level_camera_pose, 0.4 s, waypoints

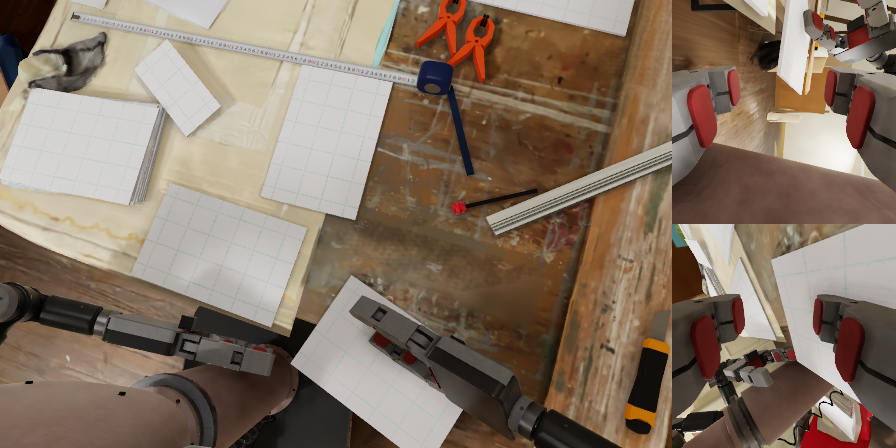R -13 773 -6, -72 55 42, 29 79 -54, 82. L -200 806 -70, 94 26 -23, 26 -96 -6, 96. Camera 823, -9 97 21, 100 9 0
R497693249428555542529579446082 L450701232594526477526404494096

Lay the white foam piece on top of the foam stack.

R496693248427555541529579445085 L462704230594526477526404494063
